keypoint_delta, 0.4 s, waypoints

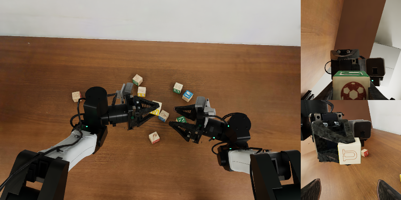R 82 714 283, -95 0 32, 31 29 91, 60. L 19 702 304, 97 12 20, 7 -97 24, 30. Camera 906, 1 90 43, 100 -1 0

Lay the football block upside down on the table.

R497496505499497499503498507 L508503501499512493501489498
